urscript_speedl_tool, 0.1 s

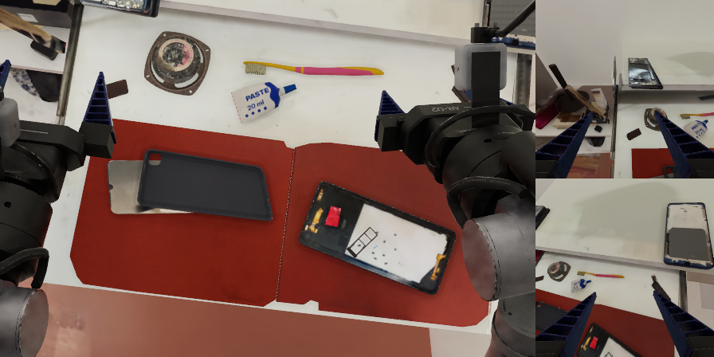R 176 819 228, -18 70 69, 98 14 11, 95. L -235 815 249, 14 29 95, 99 -3 -14, 103. Camera 962, 0 99 16, 100 0 0

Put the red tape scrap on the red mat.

speedl(in_tool([-0.223, -0.122, 0.040, -0.13, -1.03, 0.62]), a=5) # right
rq_move(58) # right
speedl(in_tool([0.000, 0.000, 0.000, 0.00, 0.00, 0.00]), a=5) # left
rq_move(0) # left
